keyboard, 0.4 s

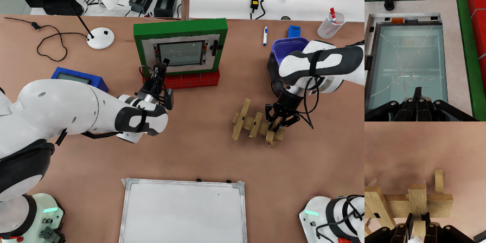R 371 851 321, -21 84 -50, 93 1 -38, 23. L -58 742 560, 38 -1 93, 0 100 2, 0. Camera 927, 1 93 38, 100 -1 0

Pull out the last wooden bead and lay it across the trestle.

R> z22 L> d1 f1 s5 x1
